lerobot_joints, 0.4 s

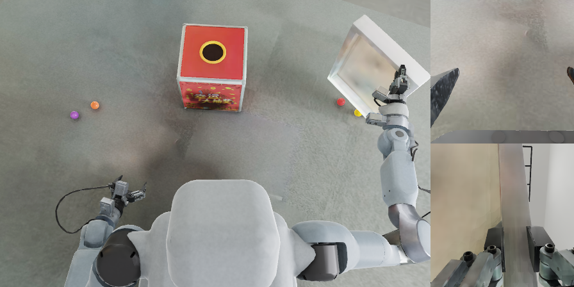R joints -58 29 18 69 -30 -2 21, 628 -668 491, 96 -25 9, -7 10 99, 20. L joints 119 -61 -48 -113 -24 7 17, 288 332 222, 77 -22 -60, -27 -96 0, 101. Camera 1 8 1490, 32 0 -95, -1 -100 0
{"right_j1.pos": -57.6, "right_j2.pos": 28.5, "right_j3.pos": 17.9, "right_j4.pos": 69.2, "right_j5.pos": -29.5, "right_j6.pos": -2.3, "right_j7.pos": 21.0, "right_grip.pos": 20, "left_j1.pos": 119.2, "left_j2.pos": -60.9, "left_j3.pos": -48.0, "left_j4.pos": -113.0, "left_j5.pos": -23.9, "left_j6.pos": 6.8, "left_j7.pos": 16.5, "left_grip.pos": 100}

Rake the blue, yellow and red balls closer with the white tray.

{"right_j1.pos": -52.3, "right_j2.pos": 34.4, "right_j3.pos": 14.5, "right_j4.pos": 56.3, "right_j5.pos": -38.7, "right_j6.pos": -4.3, "right_j7.pos": 34.6, "right_grip.pos": 0, "left_j1.pos": 119.2, "left_j2.pos": -60.9, "left_j3.pos": -48.0, "left_j4.pos": -113.0, "left_j5.pos": -23.9, "left_j6.pos": 6.8, "left_j7.pos": 16.5, "left_grip.pos": 100}
